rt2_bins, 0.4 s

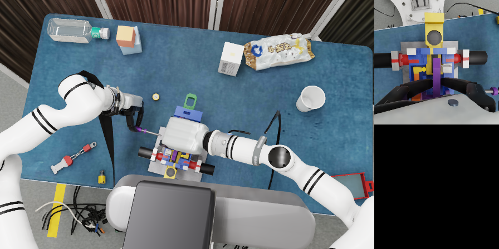R 330 27 164, -23 11 -97, 15 99 8, 9, tips -10 83 126, -8 117 132, -15 88 81, -33 87 76, -52 92 73. L 371 148 148, -71 -26 -66, 69 -8 -72, 13, tips -7 79 135, -5 117 142, 6 89 89, 23 90 84, 42 97 82. Camera 197 -20 1105, 21 3 -98, 13 -99 0

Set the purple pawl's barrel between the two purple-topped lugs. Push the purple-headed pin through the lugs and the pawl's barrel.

0 128 128 126 149 123 127 254 128 128 128 128 128 128 128 128 128 128 128 128 128 128 128 128 128 128 128 128 128 255 128 128 128 128 128 128 128 128 128 128 128 128 128 128 128
